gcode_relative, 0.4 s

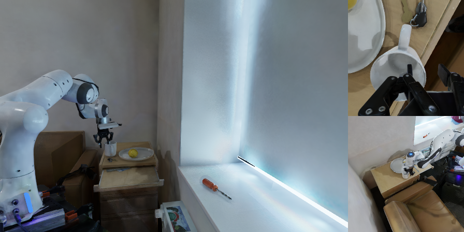R 637 425 128, 4 -3 -100, -96 26 -4, 50. Camera -208 -849 550, 79 60 -13, 61 -79 2

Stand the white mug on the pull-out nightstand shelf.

G91 G1 X-0.6 Y0.1 Z-0.7 A0.0 B0.2 C0.1 S7.0
